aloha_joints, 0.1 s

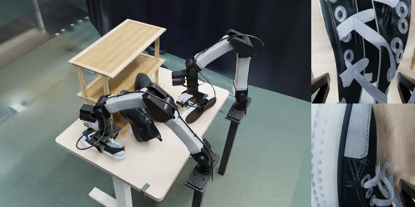R joints 30 97 57 -56 -12 -46, 199 -73 42, -20 12 -97, 95 -23 -22, 97. L joints 16 129 104 -62 1 17, 431 352 43, 5 0 -100, -2 -100 0, 92. Camera -190 950 1048, 38 -63 -67, -85 -52 0
[0.283, 2.257, 1.823, -1.082, 0.013, 0.296, 0.94, 0.525, 1.692, 0.990, -0.981, -0.207, -0.806, 0.99]

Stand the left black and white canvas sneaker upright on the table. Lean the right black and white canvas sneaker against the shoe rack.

[0.284, 2.260, 1.784, -1.062, 0.014, 0.296, 0.91, 0.535, 1.699, 0.950, -0.965, -0.208, -0.796, 0.98]
